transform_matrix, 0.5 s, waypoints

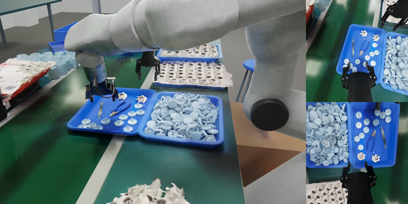R 424 -110 109, -3 32 -95, 100 8 -1, 57. L 514 109 109, 20 -55 -81, -94 -34 0, 63. Camera 153 820 490, 23 -86 -45, -97 -26 0
right matrix: -0.077 0.997 -0.031 0.424 0.945 0.083 0.316 -0.110 0.317 -0.005 -0.948 0.109; gripper: 0.057
left matrix: 0.275 -0.941 0.199 0.514 -0.760 -0.340 -0.555 0.109 0.589 0.002 -0.808 0.109; gripper: 0.063

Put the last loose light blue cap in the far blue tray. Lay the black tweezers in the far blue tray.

right matrix: -0.075 0.997 -0.025 0.422 0.937 0.079 0.341 -0.125 0.342 0.002 -0.940 0.117; gripper: 0.071
left matrix: 0.275 -0.941 0.198 0.502 -0.760 -0.339 -0.555 0.125 0.589 0.002 -0.808 0.117; gripper: 0.071
